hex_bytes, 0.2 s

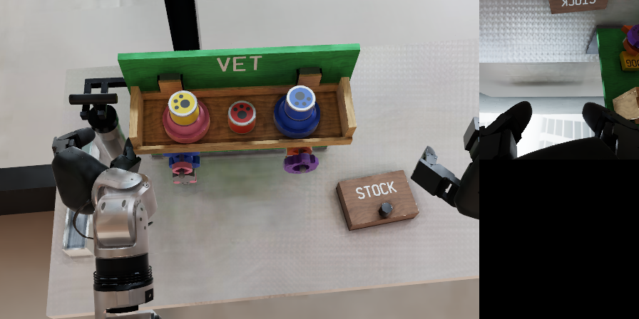R 259 544 272, -7 61 79, -100 0 -8, 54, tips -14 50 130, -16 113 128, -47 42 59. L -190 639 342, 22 48 85, -97 5 23, 49, tips 10 54 126, 10 112 133, 45 42 55. Camera 776, 0 90 44, 100 0 0

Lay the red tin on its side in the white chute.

8008008008008008005DC8008008008008008008008008007FC7FE7FF8008008006A9800800800800800800800800800
